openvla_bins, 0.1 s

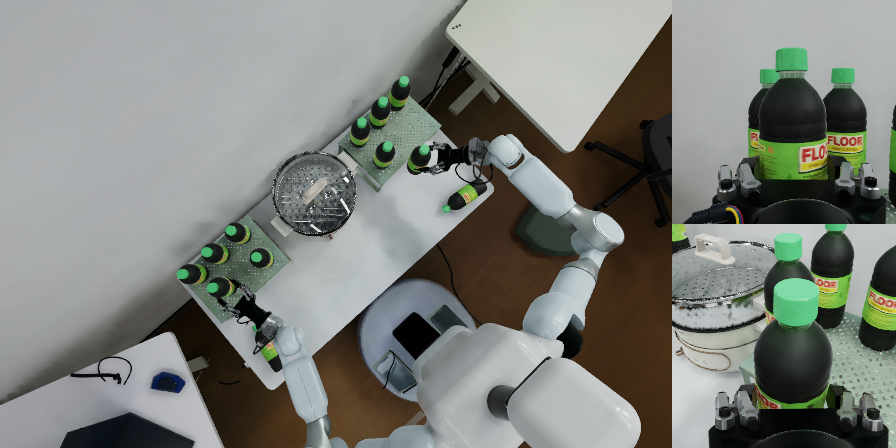R 283 -221 1397, -79 0 62, 14 -97 18, 66. L -380 207 1335, -79 -60 11, 61 -79 9, 66. Camera 1594, 0 -13 -99

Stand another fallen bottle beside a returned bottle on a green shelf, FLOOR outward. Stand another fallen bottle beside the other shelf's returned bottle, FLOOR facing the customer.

124 122 126 128 126 121 73 130 126 128 128 129 143 68
